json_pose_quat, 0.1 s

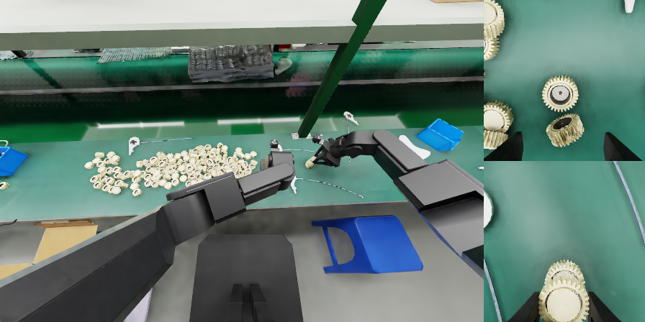R 553 -297 72, 17 37 -91, 91 -42 0, 30. L 485 -94 71, 20 -1 -98, -4 -100 0, 51. Base. Camera 218 24 641, 50 0 -87, 0 -100 0
{"right": {"position": [0.553, -0.297, 0.072], "rotation": [0.112, -0.823, -0.528, -0.177], "gripper": 0.030}, "left": {"position": [0.485, -0.094, 0.071], "rotation": [0.002, 0.995, -0.019, 0.103], "gripper": 0.051}, "base": [0.000, 0.000, 0.000]}

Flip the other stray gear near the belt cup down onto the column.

{"right": {"position": [0.554, -0.297, 0.068], "rotation": [0.110, -0.823, -0.528, -0.178], "gripper": 0.023}, "left": {"position": [0.483, -0.099, 0.068], "rotation": [0.011, 0.995, -0.028, 0.099]}}
